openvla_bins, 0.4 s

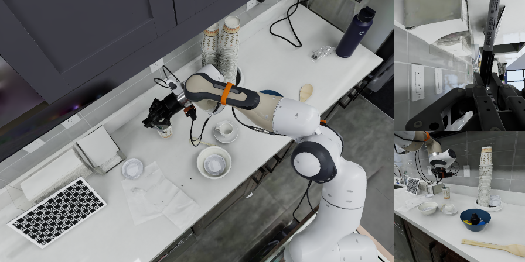R -195 -32 1114, -79 55 26, 40 79 -46, 15. Camera 1241, -5 -44 -90

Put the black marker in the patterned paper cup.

131 116 136 126 118 133 0
